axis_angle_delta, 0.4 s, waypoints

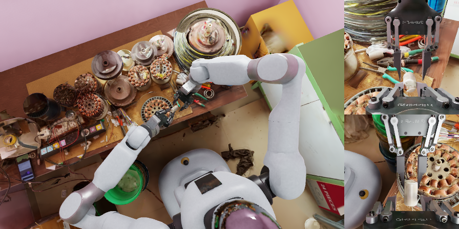R 427 -63 527, -19 49 -85, 94 34 -1, 41. L 423 -38 537, 25 -69 -68, -94 -34 0, 23. Camera 231 59 1735, 14 -7 -99, -44 -90 0

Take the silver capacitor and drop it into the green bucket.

right position: 1.1 -2.6 3.6; rotation: 0.22 -0.93 -0.29 0.4; gripper: 4.2
left position: -1.4 2.0 2.1; rotation: 0.23 -0.46 -0.86 3.2; gripper: 0.0
